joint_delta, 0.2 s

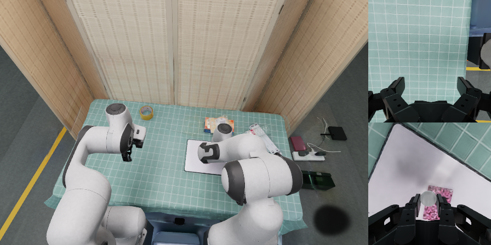R joints 10 8 -1 -148 0 157 114, 438 -176 72, 0 0 -100, -50 86 0, 26. L joints 7 -41 -6 -155 -3 111 49, 317 257 299, -5 1 -100, -100 0 5, 85. Camera -82 -18 1208, 55 3 -84, 10 -100 2

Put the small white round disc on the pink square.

R524577510563500507537474
